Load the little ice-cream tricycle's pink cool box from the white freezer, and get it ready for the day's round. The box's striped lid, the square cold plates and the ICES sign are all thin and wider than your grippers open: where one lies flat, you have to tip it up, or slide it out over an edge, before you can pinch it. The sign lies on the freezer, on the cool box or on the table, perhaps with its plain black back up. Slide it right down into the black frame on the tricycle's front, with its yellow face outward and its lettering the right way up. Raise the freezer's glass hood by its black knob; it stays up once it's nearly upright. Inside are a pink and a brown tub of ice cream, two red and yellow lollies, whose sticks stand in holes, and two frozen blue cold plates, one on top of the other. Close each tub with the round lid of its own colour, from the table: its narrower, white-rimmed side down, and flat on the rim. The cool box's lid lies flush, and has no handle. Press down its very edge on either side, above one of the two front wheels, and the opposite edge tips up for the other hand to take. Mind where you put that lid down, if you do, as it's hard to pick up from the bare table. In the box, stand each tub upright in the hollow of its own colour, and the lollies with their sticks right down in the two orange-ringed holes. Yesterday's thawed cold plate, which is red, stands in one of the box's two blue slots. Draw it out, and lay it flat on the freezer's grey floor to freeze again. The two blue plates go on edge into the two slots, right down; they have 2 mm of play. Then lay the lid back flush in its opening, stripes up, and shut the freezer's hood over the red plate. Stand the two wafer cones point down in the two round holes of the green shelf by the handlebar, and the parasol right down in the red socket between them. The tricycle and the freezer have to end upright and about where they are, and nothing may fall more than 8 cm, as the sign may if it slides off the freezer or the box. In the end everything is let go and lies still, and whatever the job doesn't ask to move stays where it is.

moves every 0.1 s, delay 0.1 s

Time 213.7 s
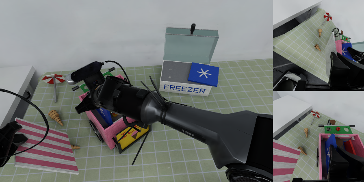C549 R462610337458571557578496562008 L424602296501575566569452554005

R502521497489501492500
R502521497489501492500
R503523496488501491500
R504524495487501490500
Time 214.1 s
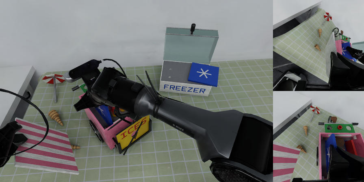C549 R461612338462577552578496562008 L424602296501575566569452554005

R505525493487501490500
R504526493490500492500
R504529494492500494500
R504531494494500495500
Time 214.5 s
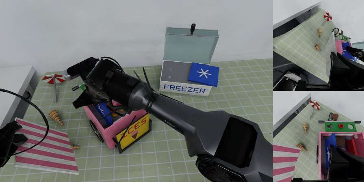C549 R461612338466582547578497562008 L424602296501575566569452554005

R504534494494501495500
R503536494494501495500
R503539494494501495500
R503539494494501494500
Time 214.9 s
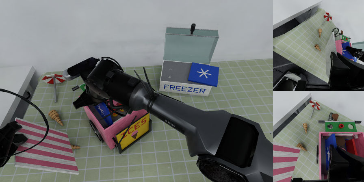C549 R461612338465581547578497563008 L424602296501575566569452554005

R503538494494500494500
R503538494494500494500
R503538494494501494500
R503538494493501494500
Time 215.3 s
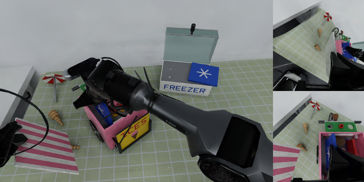C549 R461612338465581547578497563008 L424602296501575566569452554005

R500500500500500500500
hold
R500505499
R500505499
R501505497502500502500
R501505494506500505500
R500505494506500505500
R501504494508500505500
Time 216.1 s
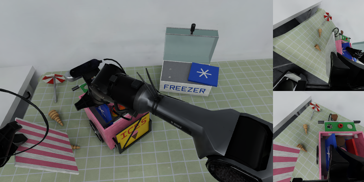C549 R462613338462577551578498562008 L424602296501575566569452554005

R502503493510501506500
R501502494507501505500
R500505496504500503500
R498506498
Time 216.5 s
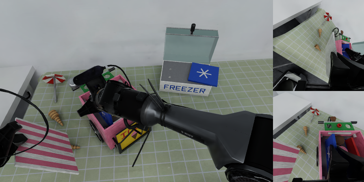C549 R463614336459571557579496561008 L424602296501575566569452554005

R499509499496500498500
R499511500492500494500
R500511500492501494500
R501515498490501493500
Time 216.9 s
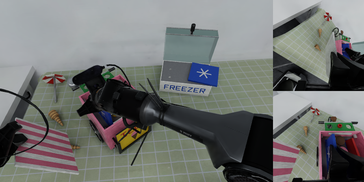C549 R462614337460573556578496562008 L424602296501575566569452554005

R502519497488501491500
R502519497490501492500
R503520496488501491500
R504522495487501490500
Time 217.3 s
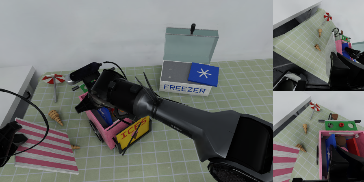C549 R462614338464578550578496562008 L424602296501575566569452554005

R504521494488500491500
R504522493491500494500
R504524494494500495500
R503527494495501496500
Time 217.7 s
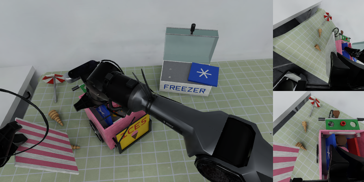C549 R462615338467583545578497562008 L424602296501575566569452554005

R503529494495501496500
R502528494495501497500
R502526495496501497500
R502522496496501497500
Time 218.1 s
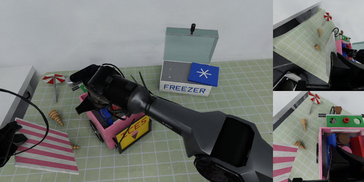C549 R462619337468584544578497563008 L424602296501575566569452554005

R502519496496501498500
R502516496497501498500
R502515496497501498500
R502513496497501498500
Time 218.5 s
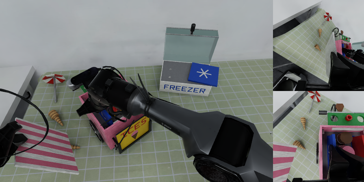C549 R462621337469585543578497563008 L424602296501575566569452554005

R502512497497501498500
R502511497497501498500
R502510497497501498500
R501507497
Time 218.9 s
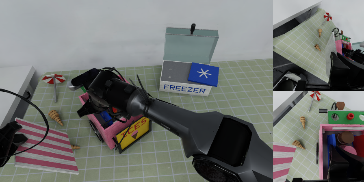C549 R463622337469585543578497563008 L424602296501575566569452554005

R501506497
R501505498
R501505498
R501504498
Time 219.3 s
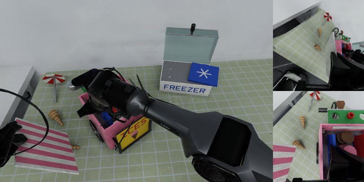C549 R463622337470586542578497562008 L424602296501575566569452554005

R501504499
R500504499
R500504499
R500503499
R500503499
R500503500
R500503500
R500503499
R500502500
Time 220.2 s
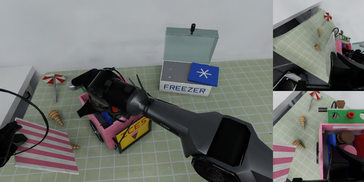C549 R463622336470586542578497562008 L424602296501575566569452554005

R501502500
R501502500
R500502500500500500514
R500502500500500500507
R500498500
R498487502502500503500
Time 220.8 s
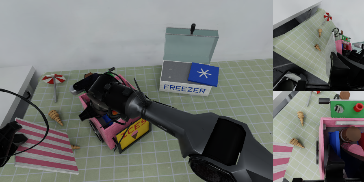C549 R463627336473588539578496562017 L424602296501575566569452554005

R498486502503500503500
R498487502503500503500
R498488502502500503500
R499483499502500502500
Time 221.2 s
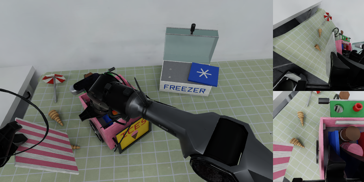C549 R464626335472587540578497562016 L424602296501575566569452554005

R502480495
R505479492
R507479490
R521476496501499500504
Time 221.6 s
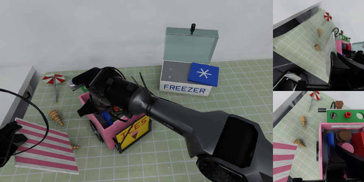C549 R464618335470586542579498562016 L424602296501575566569452554005

R534472504502499500500
R542480507
R542489510
R537498507
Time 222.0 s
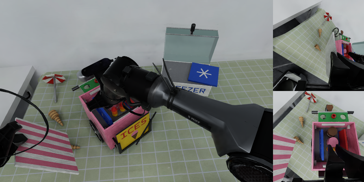C549 R475611335470585543579497562018 L424602296501575566569452554005

R523501504
R517505503
R514507503
R514508503
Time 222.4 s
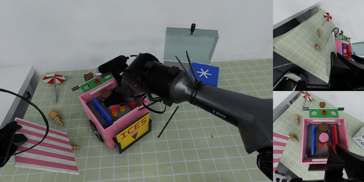C549 R484612336470585543579497562018 L424602296501575566569452554005

R512507504
R509505503501500501500
R508504503
R507504502
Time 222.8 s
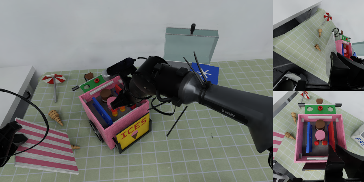C549 R488614337470585543579497562018 L424602296501575566569452554005

R507504503
R507504503
R506503502
R503502501
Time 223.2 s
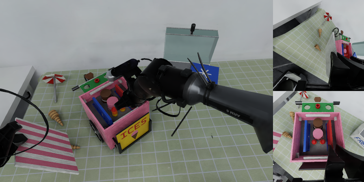C549 R491616337470585543579497561018 L424602296501575566569452554005

hold
hold
hold
R497507504
R496512507
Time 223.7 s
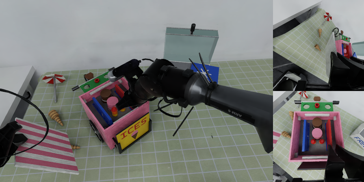C549 R491616338469584544579497562018 L424602296501575566569452554005

R495515508500499500500
R496515506
R495514505
R495512505
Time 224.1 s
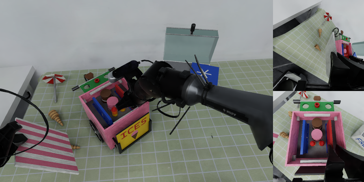C549 R490618339469584544578497562018 L424602296501575566569452554005

R495512506
R495512506
R495512507500500501500
R495511507
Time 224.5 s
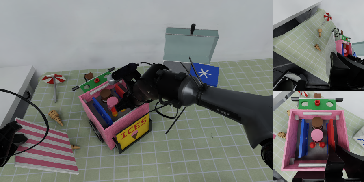C549 R489621340468584544578497562018 L424602296501575566569452554005

R496509505
R497507503
R498505502
R498504502500500499494
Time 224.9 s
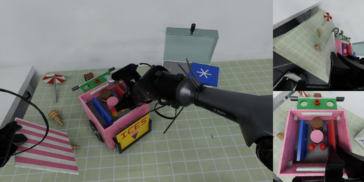C549 R489622341468584544578497562018 L424602296501575566569452554005

R498505502500499499494
R498505502500500500491
R499504501500500500492
R499502501500500500494
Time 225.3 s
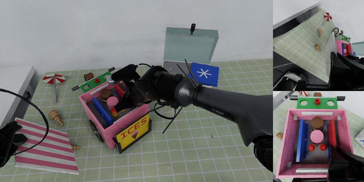C549 R488623341468584544578497562008 L424602296501575566569452554005

R499501501500500500495
R499501501500500500495
R500501500500500500495
R500501500500500500504
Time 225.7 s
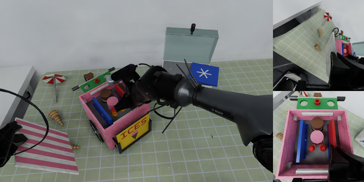C549 R488623342468584544578497562008 L424602296501575566569452554005

hold
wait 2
R500496500
R500491500
R500478499
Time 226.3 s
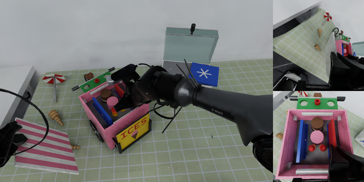C549 R488623342468584544578497562008 L424602296501575566569452554005

R501465499
R501455498
R501449498
R501445497
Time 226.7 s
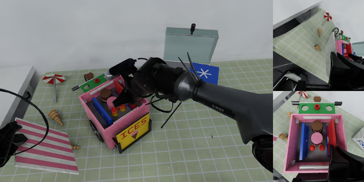C549 R488617342469585542578497562008 L424602296501575566569452554005

R501444496
R501442496
R501441496
R503442496507495500500
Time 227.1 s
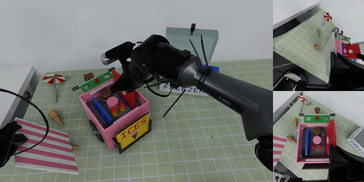C549 R488603343469585543579497562008 L424602296501575566569452554005

R505447496512491498500
R512460502516488495500
R518465509519486493500
R524476518522486491500
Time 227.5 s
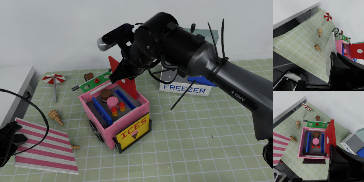C549 R490590343467581549571487570008 L424602296501575566569452554005

R528487525523486491500
R531496529522488491500
R531501530521488491500
R523496522517491493500
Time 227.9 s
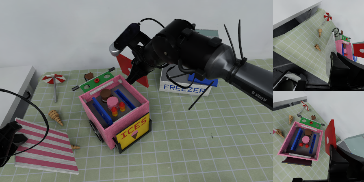C549 R498593351467575558559468574008 L424602296501575566569452554005

R522496522517491494500
R524498523518491494500
R522497521517492494500
R524500523517492493500
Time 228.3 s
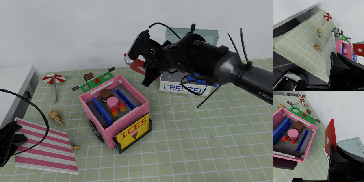C549 R506599359467569565548453574008 L424602296501575566569452554005

R524502523518492493500
R521501522517492494500
R522504522517492494500
R522507524517492493500
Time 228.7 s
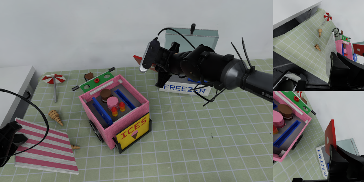C549 R515604367466560572537438569008 L424602296501575566569452554005

R518506519514493494500
R518509519514493493500
R519510520515493493500
R521511522517492492500
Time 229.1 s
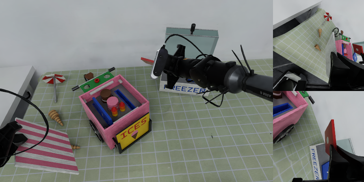C549 R523611374465553577526426562008 L424602296501575566569452554005

R522512522517493492500
R520511520516493492500
R517507517515494494500
R514503514513495495500
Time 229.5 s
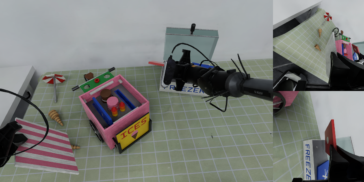C549 R530618380464546581516417554008 L424602296501575566569452554005

R510500511511496496500
R507498509510496497500
R506497507508497497500
R505496506507497498500
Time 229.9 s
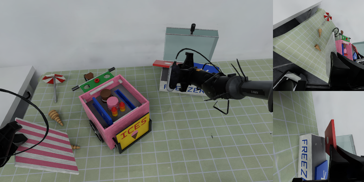C549 R534622384463540584510412547008 L424602296501575566569452554005

R504496505507498498500
R504495505506498498500
R504495505506498498500
R504494505506498499500
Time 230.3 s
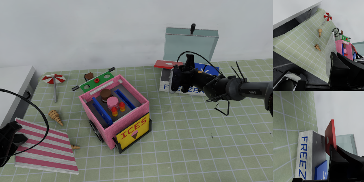C549 R536624385462538585507410543008 L424602296501575566569452554005

R502492503505499500500
R500490502504499500500
R499489501504499500500
R499489501503499500500
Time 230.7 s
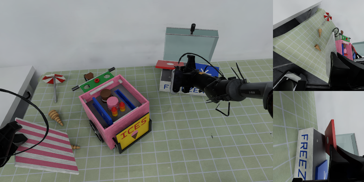C549 R537625386462536585505409541008 L424602296501575566569452554005

R499489501503499500500
R499489501
R499490501
R500491501
R500492501
R500492501
